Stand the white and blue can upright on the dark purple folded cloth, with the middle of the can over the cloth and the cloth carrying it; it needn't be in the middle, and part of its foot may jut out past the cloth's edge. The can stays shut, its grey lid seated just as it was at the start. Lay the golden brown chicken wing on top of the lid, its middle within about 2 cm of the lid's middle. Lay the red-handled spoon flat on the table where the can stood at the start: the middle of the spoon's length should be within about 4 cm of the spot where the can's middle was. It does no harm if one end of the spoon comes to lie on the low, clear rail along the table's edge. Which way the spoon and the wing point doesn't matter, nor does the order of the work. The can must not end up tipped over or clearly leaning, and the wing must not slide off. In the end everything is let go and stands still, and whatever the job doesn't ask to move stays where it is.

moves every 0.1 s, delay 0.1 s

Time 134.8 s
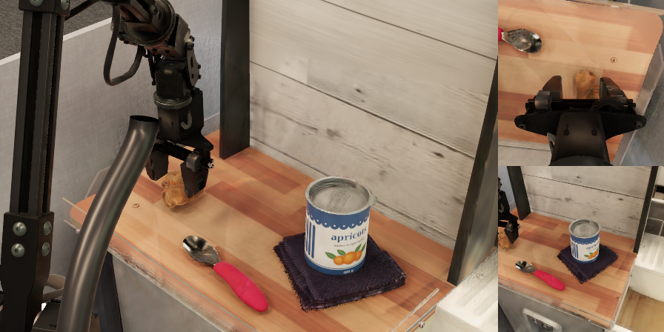C534 R478631430500600500419500559043

R499522497
R499524495
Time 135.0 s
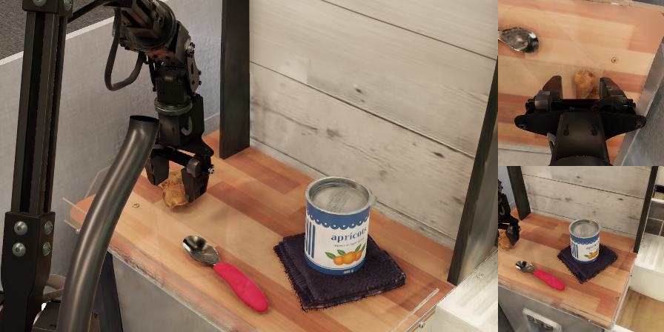C534 R478634431501600502419499559043

R499520494
R499514495
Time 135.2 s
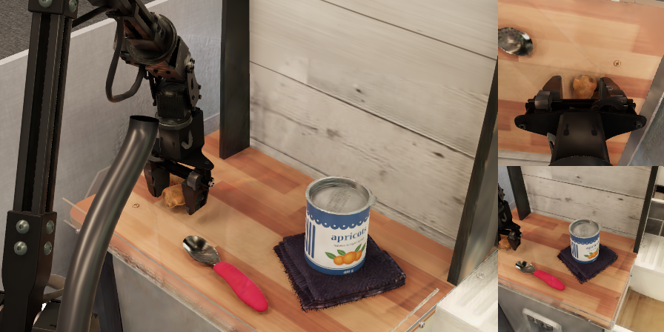C534 R478639430501600501419500559043

R500507498500500500475
R500503498500500500475
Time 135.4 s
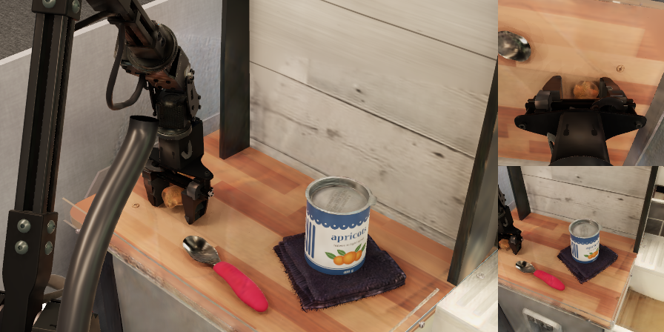C534 R478640430501600501419500559029

R500501499500500500487
R500501498500500500494
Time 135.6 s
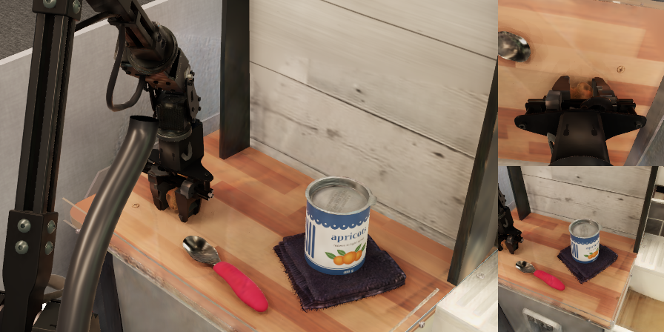C534 R478640430501600501419500559025

R500501499500500500494
R500502499500500500494
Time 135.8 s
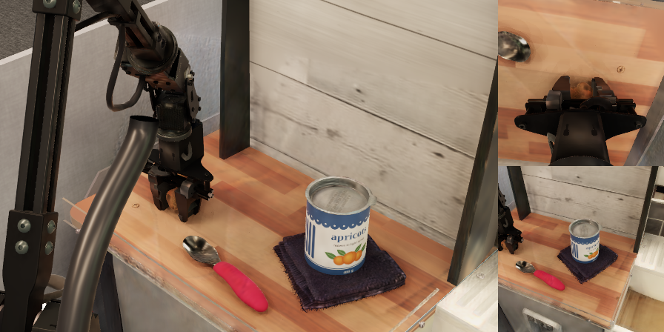C534 R478640430501600501419500559025

R500493500500500500504
R500483503
R501473505
R501466508
